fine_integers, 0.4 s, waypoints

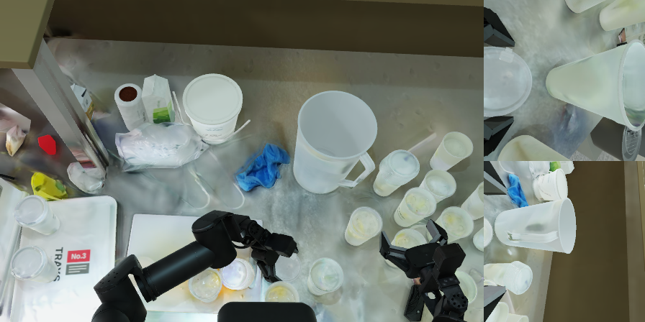R 359 -326 293, 93 26 -26, 28 -96 1, 107. L 310 -94 11, -31 -64 -71, -90 44 0, 89. Camera 22 42 1268, 44 1 -90, 5 -100 1
35859,-32587,29293,-23480,-3430,-18040,10660,30988,-9397,1071,12835,-20557,5357,8936

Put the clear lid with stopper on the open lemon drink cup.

35859,-32587,29293,-23480,-3430,-18040,10660,31762,-6119,6857,13996,-19891,5856,8227
